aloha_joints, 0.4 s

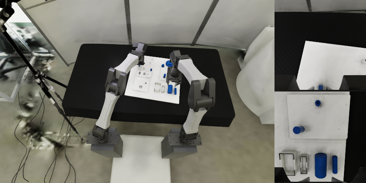R joints 9 107 84 -58 3 18, 340 -189 86, 17 -2 -98, -16 -99 -1, 44. L joints -24 144 126 -34 -14 -18, 559 34 34, 64 -1 -77, -2 -100 0, 24. Camera -175 28 955, 47 2 -88, 2 -100 -1
[-0.415, 2.520, 2.193, -0.597, -0.251, -0.310, 0.32, 0.163, 1.865, 1.474, -1.014, 0.051, 0.320, 0.60]

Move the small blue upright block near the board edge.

[-0.415, 2.520, 2.196, -0.597, -0.248, -0.310, 0.00, 0.163, 1.865, 1.474, -1.014, 0.051, 0.320, 0.61]
